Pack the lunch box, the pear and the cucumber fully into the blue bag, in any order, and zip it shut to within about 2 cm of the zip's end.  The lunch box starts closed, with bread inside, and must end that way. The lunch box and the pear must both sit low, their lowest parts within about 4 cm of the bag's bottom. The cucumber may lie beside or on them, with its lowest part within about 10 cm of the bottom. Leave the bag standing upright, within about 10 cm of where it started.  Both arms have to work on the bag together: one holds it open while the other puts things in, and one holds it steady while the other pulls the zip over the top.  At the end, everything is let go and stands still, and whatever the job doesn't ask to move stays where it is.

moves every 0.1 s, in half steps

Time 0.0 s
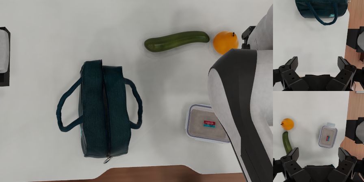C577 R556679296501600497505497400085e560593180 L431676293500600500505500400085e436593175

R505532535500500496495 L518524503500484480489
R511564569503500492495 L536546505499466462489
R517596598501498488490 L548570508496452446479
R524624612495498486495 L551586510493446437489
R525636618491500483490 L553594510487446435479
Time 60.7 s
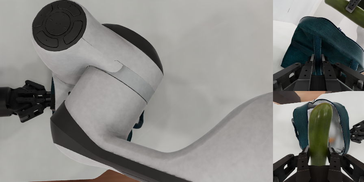C577 R478688294501600501400501505035e571587228 L452725296600504507508445417012e419611268

R473518482498482504490
R477514486498484502490
R479512488498486502490
R483508493500488504490e510508531
R482508495500488504490e513510535
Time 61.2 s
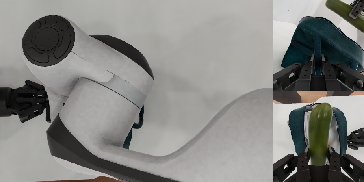C577 R475692291501600501400501498035e570587231 L452725296600504507508445417012e419611268

R483508493498490504490
R483508489498492504490
R486502493498496504490
R490500499e510506521
R494498504e511506519
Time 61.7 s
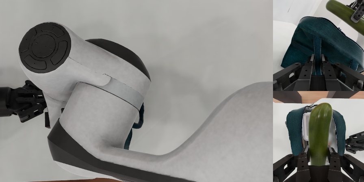C577 R473693289501600501400501494035e571588234 L452725296600504507508445417012e419611268

R494496504
R494494504
R494494504
R496494504
R496496504
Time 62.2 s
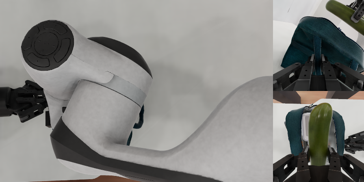C577 R473693289499600500400499494035e573589236 L452725296600504507508445417012e419611268

R496496504
R496496504
R498496504
R498498504
R500498504
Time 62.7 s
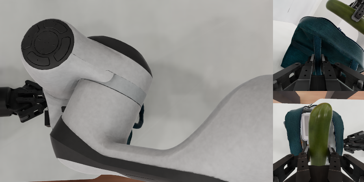C577 R473693289499600500400499494035e573589237 L452725296600504507508445417012e419611268

hold
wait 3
R502532500500498498490
R504562498500496498490
R504572498
R506592498502492496490e458500519
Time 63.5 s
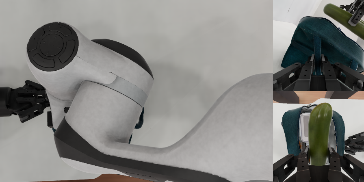C577 R473698289498600499400498494035e571589238 L452725296600504507508445417012e419611268

R506604500502490496490e446500520
R504592500502492496490
R506586500502494498490
R512580505504494496490e444496504
R511560509506494496490e461500507
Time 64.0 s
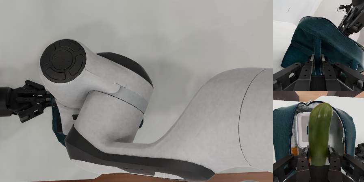C577 R473712288498600498400498491035e566590243 L452725296600504507508445417012e419611268

R513558509506496496490
R512554505
R512554503e469502510
R512552501504498496490e473504516
R510546501
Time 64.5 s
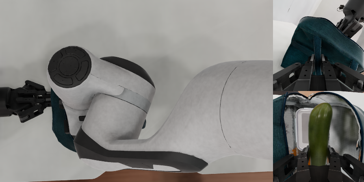C577 R475721289499600499401499489035e562591246 L452725296600504507508445417012e419611268

R506536498
R504524500e506510525
R500520500e516514529 L504496500
R496518496 L504496500
R495520492498500506490 L504496500
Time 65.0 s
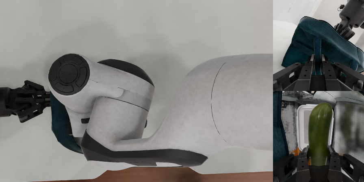C577 R477725291502600503401503489035e561592250 L452725296600505507508445417012e419611268

R493520489495500508490e532528551 L504496500
R491516489495502508490e533524547 L504496500
R487510487493502508490 L504496500
R487506487491502507490 L504496500
R487502487493502508490 L504496500
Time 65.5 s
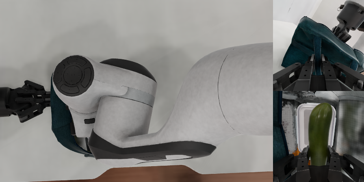C577 R477728291502600502401502489035e563594254 L452725296600505507508445417012e419611268

R487500489496502506490 L504498500
R487498489496500506490 L504498500
R487498489496500504519 L504498500
R487498489496500504519 L504498500
R487498489496500504519
